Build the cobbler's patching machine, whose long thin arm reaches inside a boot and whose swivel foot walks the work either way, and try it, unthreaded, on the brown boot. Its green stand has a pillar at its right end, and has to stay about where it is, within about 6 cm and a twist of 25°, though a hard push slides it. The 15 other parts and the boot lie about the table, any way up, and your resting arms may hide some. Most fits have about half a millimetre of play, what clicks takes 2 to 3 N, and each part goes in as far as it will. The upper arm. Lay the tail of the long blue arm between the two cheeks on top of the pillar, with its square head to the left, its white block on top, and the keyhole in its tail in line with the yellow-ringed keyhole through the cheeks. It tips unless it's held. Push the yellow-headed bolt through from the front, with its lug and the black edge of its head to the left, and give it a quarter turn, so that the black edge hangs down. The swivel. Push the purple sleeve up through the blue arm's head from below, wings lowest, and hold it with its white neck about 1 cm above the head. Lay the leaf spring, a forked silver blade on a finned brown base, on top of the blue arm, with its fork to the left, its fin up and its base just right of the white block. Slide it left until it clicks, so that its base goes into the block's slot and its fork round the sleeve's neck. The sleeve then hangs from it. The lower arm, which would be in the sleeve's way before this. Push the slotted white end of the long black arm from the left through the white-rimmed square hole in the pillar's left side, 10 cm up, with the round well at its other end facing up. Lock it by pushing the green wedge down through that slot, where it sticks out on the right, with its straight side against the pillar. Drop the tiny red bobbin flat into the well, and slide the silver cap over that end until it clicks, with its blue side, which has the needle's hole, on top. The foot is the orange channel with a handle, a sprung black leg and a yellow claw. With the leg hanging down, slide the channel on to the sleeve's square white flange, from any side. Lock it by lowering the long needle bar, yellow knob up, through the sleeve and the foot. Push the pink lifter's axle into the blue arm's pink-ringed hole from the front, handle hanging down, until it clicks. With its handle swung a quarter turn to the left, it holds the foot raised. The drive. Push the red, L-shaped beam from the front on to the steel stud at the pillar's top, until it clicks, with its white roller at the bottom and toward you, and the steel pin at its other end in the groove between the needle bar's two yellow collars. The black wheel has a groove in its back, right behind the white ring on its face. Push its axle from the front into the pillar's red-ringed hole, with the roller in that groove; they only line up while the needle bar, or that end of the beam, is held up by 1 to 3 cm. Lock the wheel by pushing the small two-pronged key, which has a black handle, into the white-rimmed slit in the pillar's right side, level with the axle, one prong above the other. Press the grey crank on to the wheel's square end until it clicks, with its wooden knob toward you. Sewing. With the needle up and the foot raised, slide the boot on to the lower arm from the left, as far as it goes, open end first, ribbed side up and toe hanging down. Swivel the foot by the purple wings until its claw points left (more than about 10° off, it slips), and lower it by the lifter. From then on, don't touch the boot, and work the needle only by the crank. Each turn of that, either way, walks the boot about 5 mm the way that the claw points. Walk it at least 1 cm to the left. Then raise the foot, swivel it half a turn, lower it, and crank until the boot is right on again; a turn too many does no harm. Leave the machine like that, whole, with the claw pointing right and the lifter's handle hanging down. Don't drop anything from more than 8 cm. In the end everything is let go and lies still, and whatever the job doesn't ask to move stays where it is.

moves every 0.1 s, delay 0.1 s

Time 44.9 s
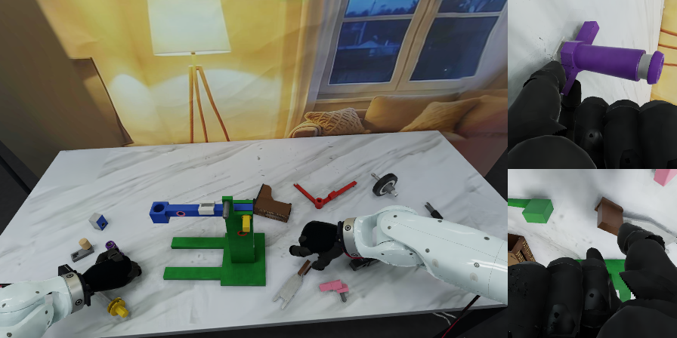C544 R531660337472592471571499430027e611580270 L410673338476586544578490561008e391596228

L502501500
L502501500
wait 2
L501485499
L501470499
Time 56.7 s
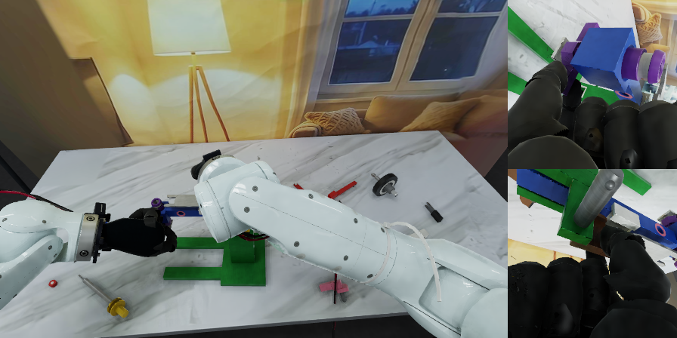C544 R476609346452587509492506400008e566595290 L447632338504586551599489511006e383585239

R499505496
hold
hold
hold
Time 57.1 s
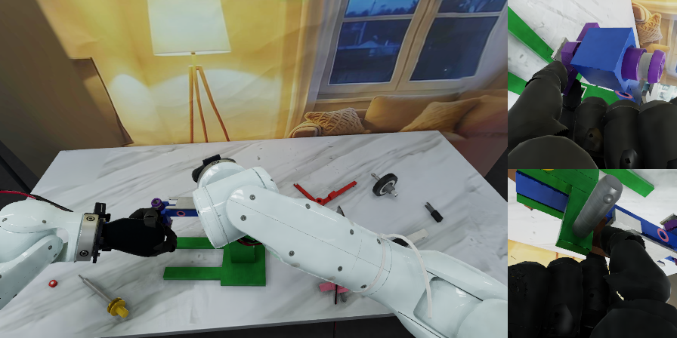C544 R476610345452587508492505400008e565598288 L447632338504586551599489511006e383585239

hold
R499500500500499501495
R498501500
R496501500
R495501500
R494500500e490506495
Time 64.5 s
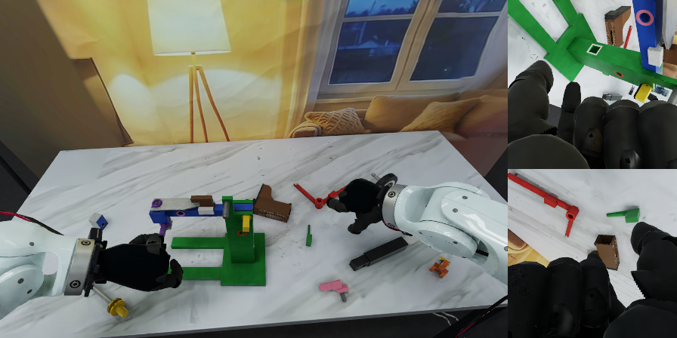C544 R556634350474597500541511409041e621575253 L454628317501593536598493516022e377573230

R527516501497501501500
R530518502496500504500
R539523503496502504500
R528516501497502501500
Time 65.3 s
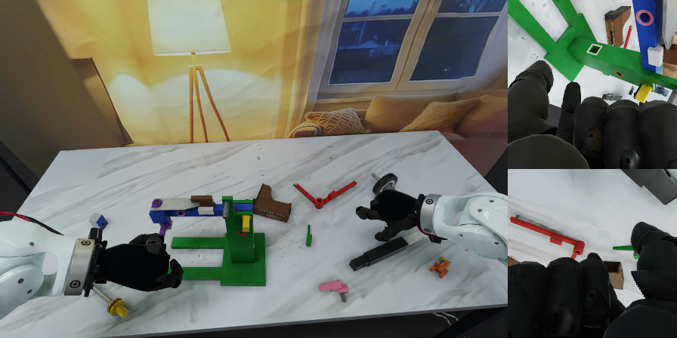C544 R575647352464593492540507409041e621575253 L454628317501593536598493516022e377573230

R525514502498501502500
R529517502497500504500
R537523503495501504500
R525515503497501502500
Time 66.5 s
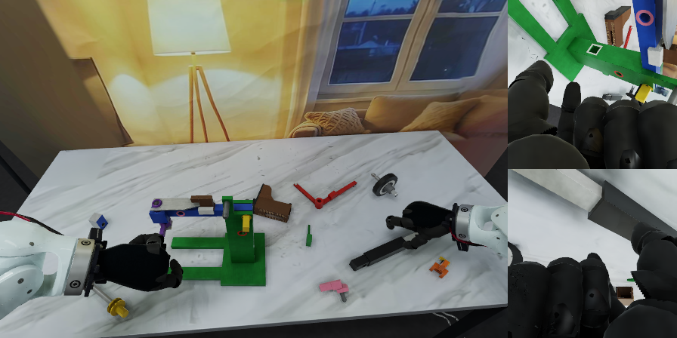C544 R596662355454587483540504409042e613584263 L454628317501593536598493516022e377573230

R510504500499501501500e498496510
R510504500e498495510
R512505499498500499500
R510504499
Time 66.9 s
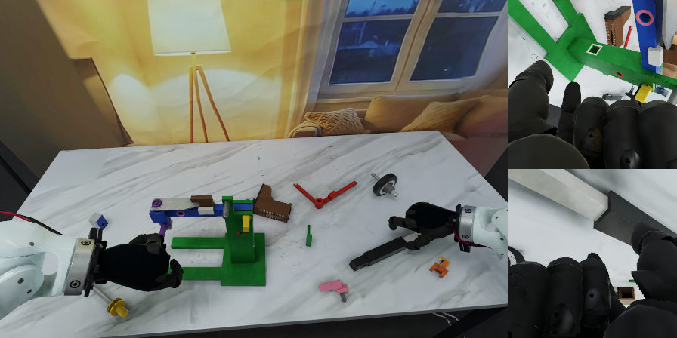C544 R599663355452586482540503408042e611584267 L454628317501593536598493516022e377573230

R506502500
R504501499
R503500499
R503500499
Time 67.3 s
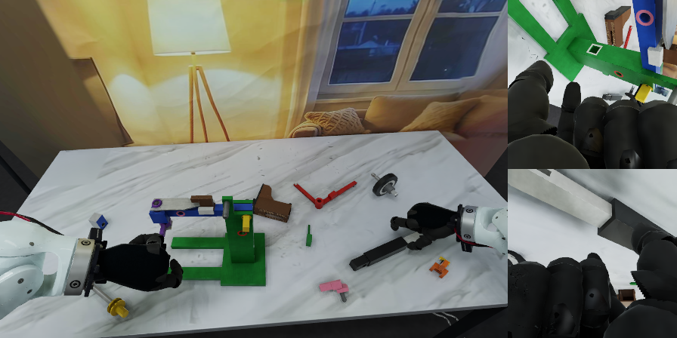C544 R600664356452586482540503408042e610584268 L454628317501593536598493516022e377573230

R503500499
R503500499
R503500499
R502500499
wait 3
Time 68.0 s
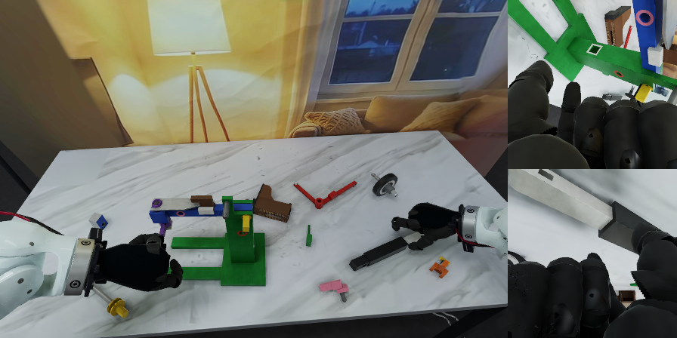C544 R600664355453586482540503408042e610584268 L454628317501593536598493516022e377574231

hold
R496508498 L510501503505505504520
R492515497 L519502506510510508520
R489519496 L528500506512512508510
R490517496 L529499507512512507500
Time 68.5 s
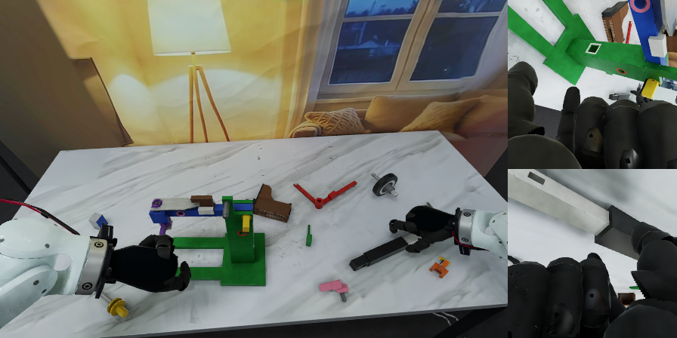C544 R598668355452586482540503408042e609585268 L459629319495588547600503505040e379578234

R492515496 L529499506512512507500
R492514497 L528499507512512508500
R492509496500500500489 L528500505512513508500
R492503496501500500489 L528501504512513508500
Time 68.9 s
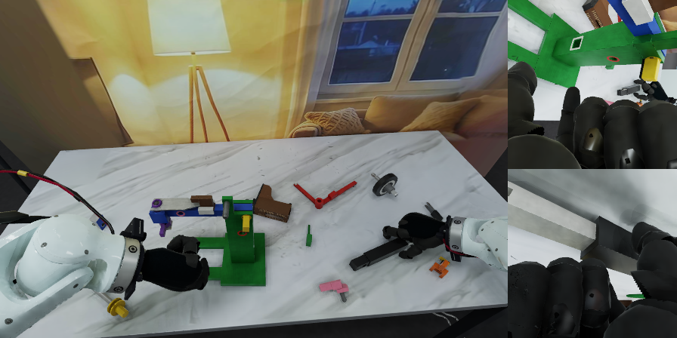C544 R596672354452586482539503408040e608587268 L467630322493580560599515492040e383584240

R495500497501500500488e506494497 L527503503512513508500
R497500498500500500494e504494500 L528504502512512508500
R499501498499499499474 L527506500512512508500
R499501499500499499476 L526508498511513509500e507497525
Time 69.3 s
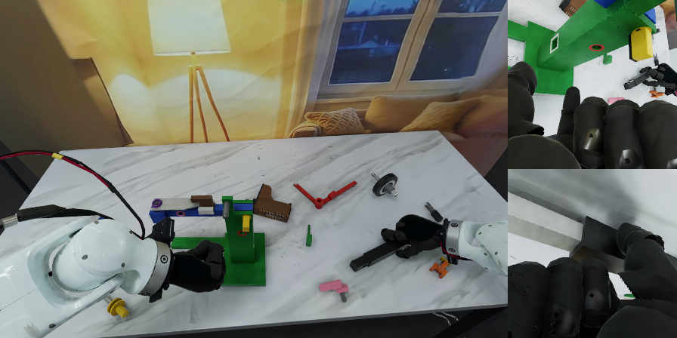C544 R594673353452586483539504408027e610586267 L477632325495567574593530480040e387588248

R500486499500499500476 L526510496511513509500e506493527
R500471499500500500476 L524510498513513509500
R490466499507500499490 L524512496512512509500
R477471496513499499490 L523513494511511509500
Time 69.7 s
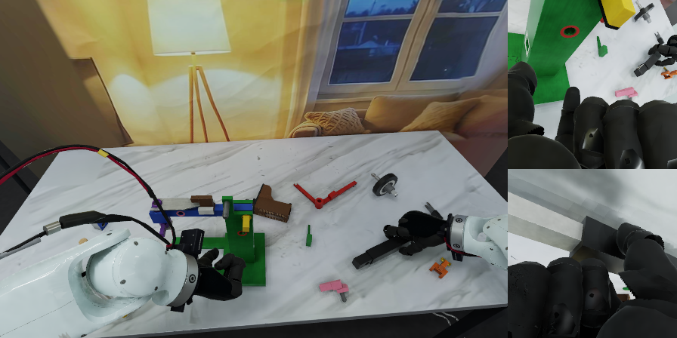C544 R594666353453587485539505408027e614582263 L486635324500553585584546471040e389586257

R477484492508498500490 L514508496507508506500
R475490491510498500490 L514509496508509507500
R470490493516499499490 L518513496511511508500e515475539
R476495491510498500490 L513510495508508507500
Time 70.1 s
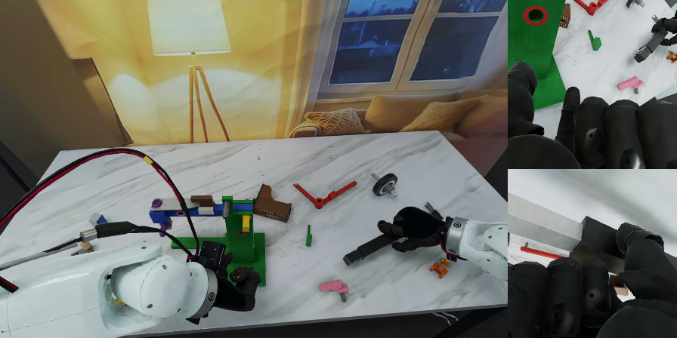C544 R585659351454589500539520410027e619577255 L494640323506542590575558468040e392580268

R475496490510498499490 L512510496508508507500
R472492492516499498490 L517512495511510508500
R474495491510498500490 L513510495507508506500
R475497490509499500490 L513510496507509507500
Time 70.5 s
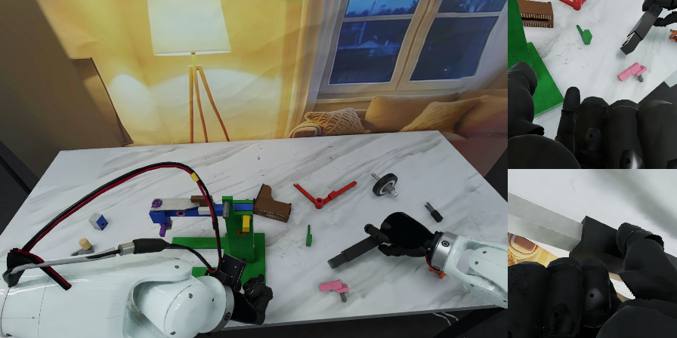C544 R575656347455588515541536416027e621576251 L499644321513532594565568467040e399574280

R472492493516500499490 L517513496511510508500e533483530
R475495491510498500490 L513509495508508506500
R474497490509498500490 L511510495507508507500
R470492493516499499490 L514511497509509508500
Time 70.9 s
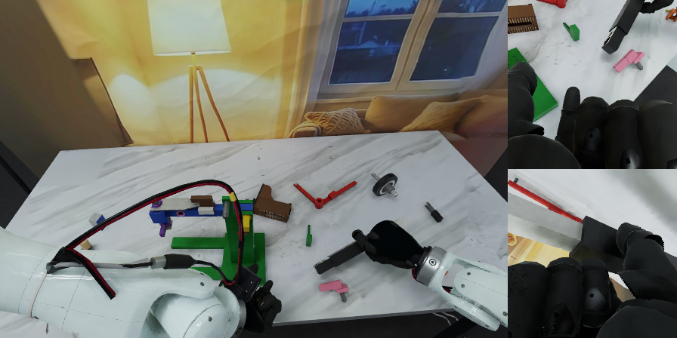C544 R567654345456585529542548423027e621577249 L505648320521524595555577468040e408569290

R473495492510499500490 L512509496507507505500e527490517
R474497491510499500490 L504503499503503502500
R471492493516499499490
R474496491510498501490
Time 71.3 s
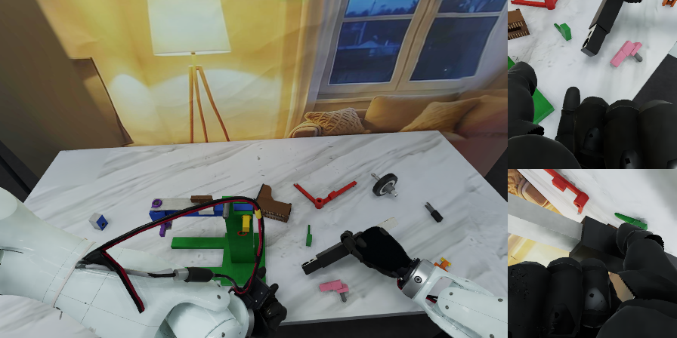C544 R557651342457578545544562435027e620580248 L508650319526519595548582470040e415566295

R474496492510499500490 Le512487508
R471492493516500499490 Le515483510
R474495492510499501490
R475496493510499500490
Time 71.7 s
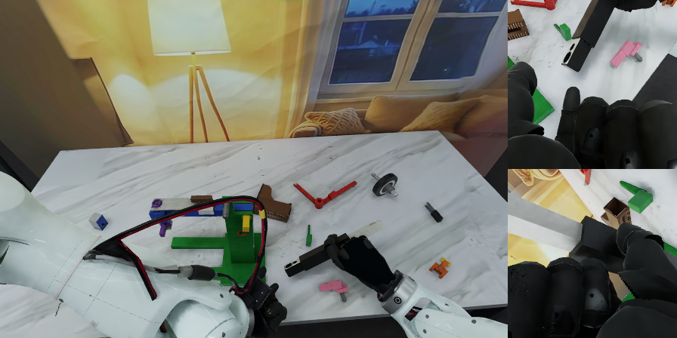C544 R546649338456569558544573448027e616587247 L508650319527519594548583470040e418563297

R473492494515499498490
R475496493510499500490 Le516483508
R481498495508500500490 Le519481510
R482496496510500500490
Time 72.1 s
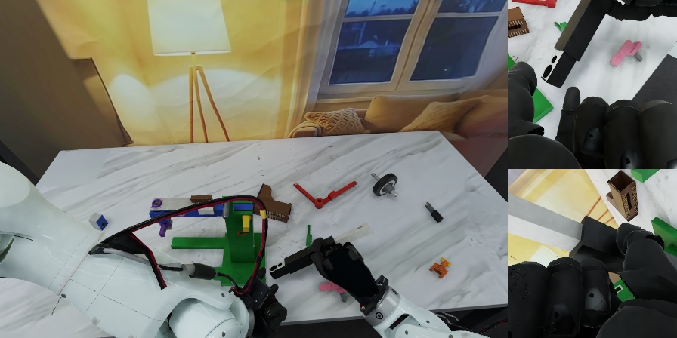C544 R538646336457560568546579460027e613592247 L508650319526519595549582470040e419561298

R480496495509499500490
R484497496507499500490
R490498498504500500490 Le512489505
R491498498504500500490e492510493 Le513488505
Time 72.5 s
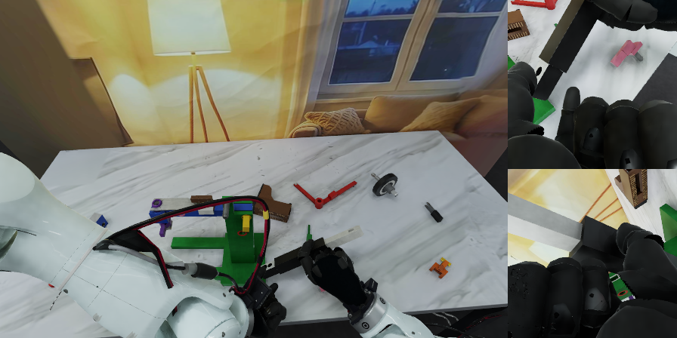C544 R532645334456552574546583469027e609597247 L508650319526519595548582470040e422558299

R492497498504500500490e491511491
R493498499504500501490
R493498499504500500490
R492497499504500500490
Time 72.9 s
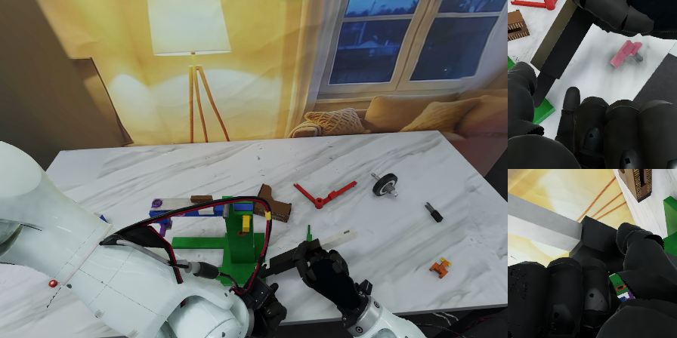C544 R529644333456547576547585474027e607600244 L508650319527519595548583470040e424556300

R492497499504500500490
R495498499e492509491
R497499500e494507490 Le505496502
Le505496502
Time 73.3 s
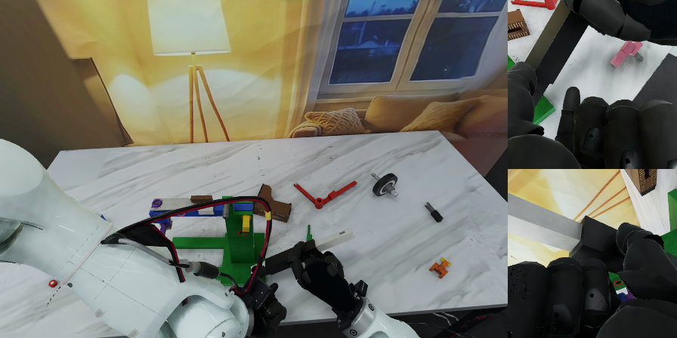C544 R527644332456545578547585477027e605601243 L508650319526519595548582470040e424556300

hold
hold
hold
L504504508500499497500
L507506514500499494500
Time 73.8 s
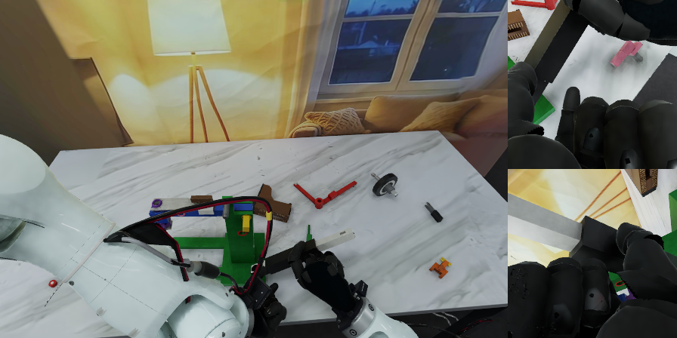C544 R527644333456545578547585477027e604602242 L509651320527518595549582470040e425555300

L505505512500499496500
L503503511
L504503512
L504502510500500499500
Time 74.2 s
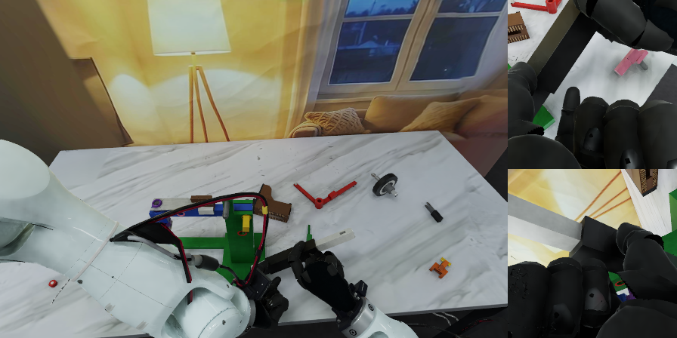C544 R527644333456545578547585477027e604602242 L510652325527517595552580471040e425557300

L504501507
L503501507
L504501507
L503500506e507496502
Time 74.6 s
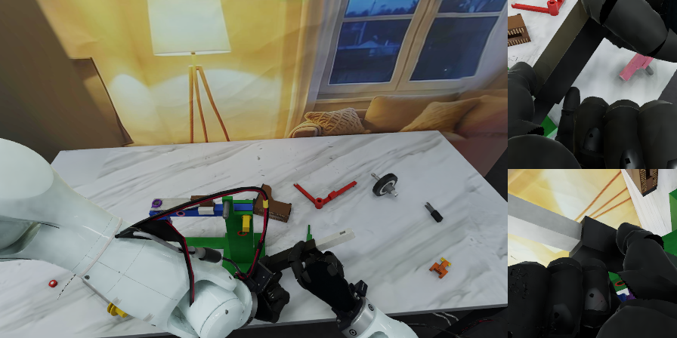C544 R527644333456545578547585477027e604602242 L511653328527517595553580471040e426557301

L500502504500500500489e506497502
L497503504501500500489
L496503503501500500488
L498502501500500500494
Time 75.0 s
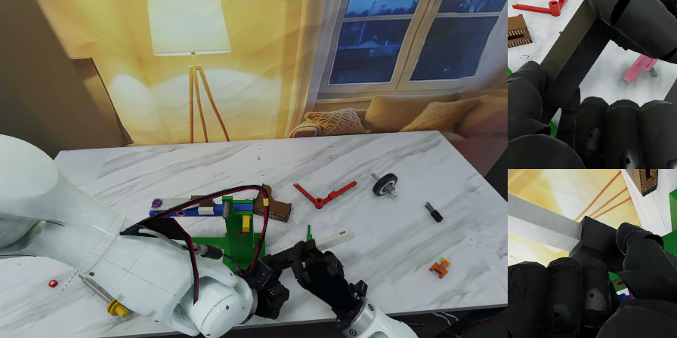C544 R527644333456545578547585477027e604602242 L511654329527517595553580471030e428556301

L499501501500500500474
L499501501500500500476
L499501501500500500476
L499501500500500500476
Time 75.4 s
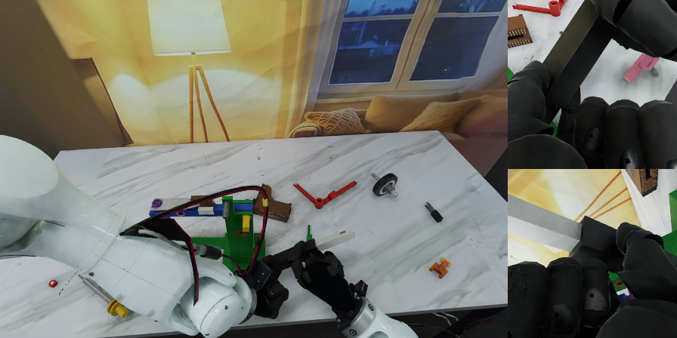C544 R527644333456545578547585477027e604602242 L511654329527517595553580471027e428556301

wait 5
R501500500500500500514
R501500500500500500508
R504498501500500500519
R507497502499501500512e501500492 L501499501
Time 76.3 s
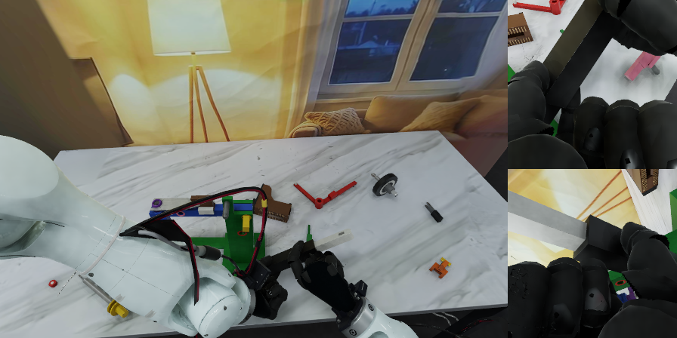C544 R527643333456544578547586478033e605602242 L510654329527517595553580471027e428557301

R512493490499500500506e508493484 L501498501
R515489477 L501498501
R514497484495498494487 L502498500
R510505497491495488487 L502499500
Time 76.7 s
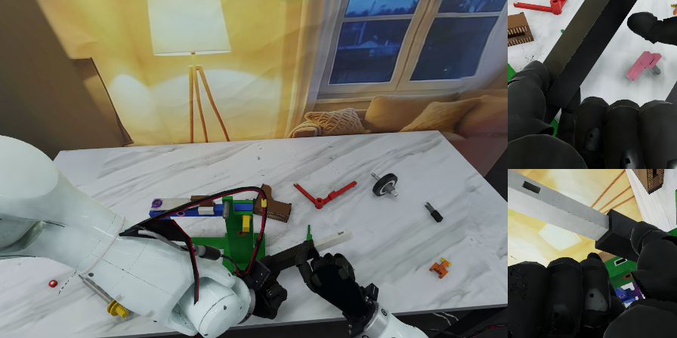C544 R532640328456548576549584476036e609597239 L510654329527517595553580471027e427556301

R507508509491494486494 L487499503502500502490
R505511515491494486500 L472499507503501505490
R504509512494496490500 L472499508503500505490
R504507511495497492500 L471499508503500506490
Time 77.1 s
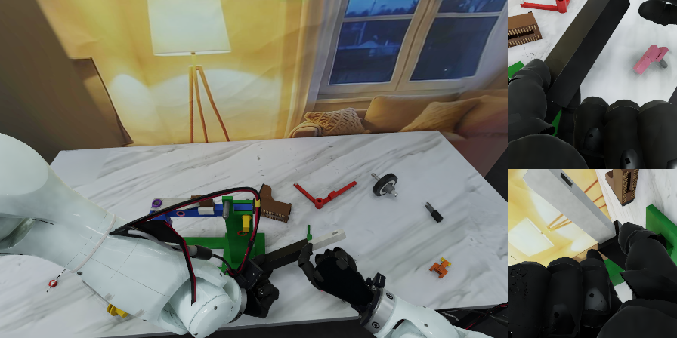C544 R533643332460562567564572472029e614591241 L504654330527516595550582472026e425554301

R502510510494496491500 L468499507504501507490e496482500
R503509513494495490500 L461500509504500508490e496479499
R503506509496497494500 L474499506503501505490
R504506509496498493500 L475499506503501504490
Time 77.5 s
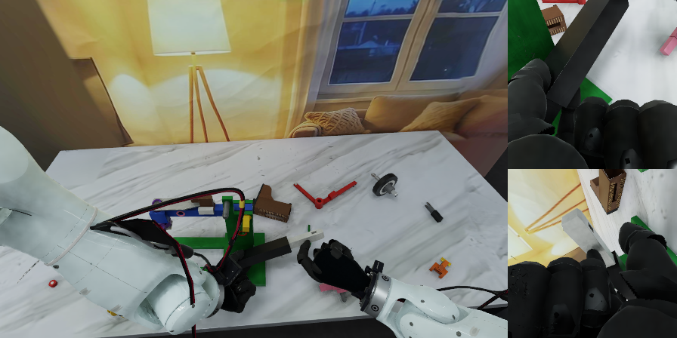C544 R533646336464571560574561472029e615589245 L491654333526514595542588476026e422547300

R503510510494497491500 L469499508504501506490
R505509514494496490500 L459499512505499508490
R506505513497498493500 L467500513504498506490e502486500
R506504514497499493500 L465500513504498506479e505486500
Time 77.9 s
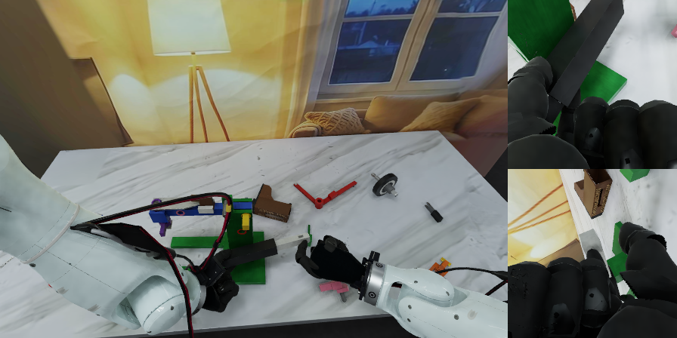C544 R533650338468579553581551472029e615589248 L483653333528513595537590477023e420544299

R505508513494498491500 L462500513505500508480
R505508517494497490500 L455500514505499509481
R502505511497497494500 L472499509504499505490
R502505510497497494500 L474498508504500505490e506490501
